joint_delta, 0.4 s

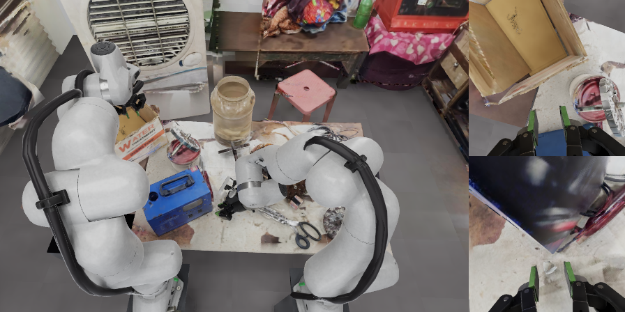R joints 10 21 36 -142 121 159 -147, 299 89 35, 3 67 -74, 95 -26 -20, 38. L joints 12 -3 2 -118 2 124 -11, 563 441 335, 16 7 -98, 42 -91 0, 34. Camera -173 37 1170, 55 0 -83, 3 -100 2

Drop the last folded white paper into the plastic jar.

R517526487521522506473499 L500500500500500500500501
